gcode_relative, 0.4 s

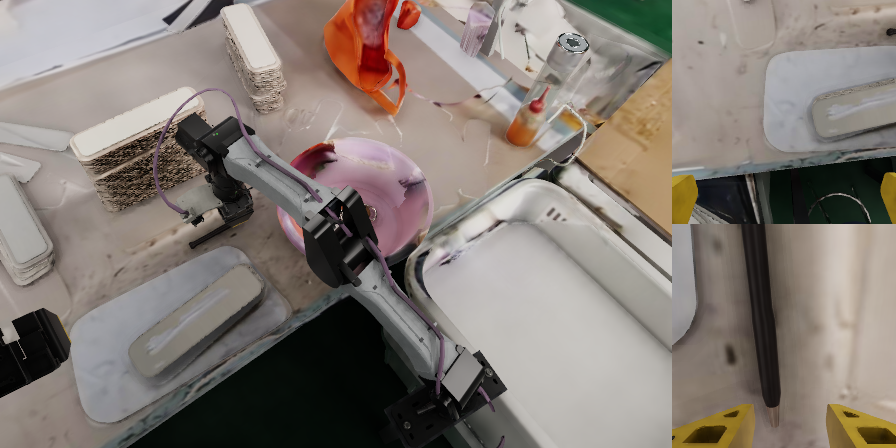R 515 -40 50, 16 9 -98, 98 7 16, 35. L 274 278 312, 47 0 -88, 3 -100 1, 94. Camera 9 22 811, 42 -27 -86, -48 -88 4

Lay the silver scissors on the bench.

T1 G91 G1 X-15.3 Y-32.7 Z77.3 A8.2 B-2.8 C-14.5 S36.1
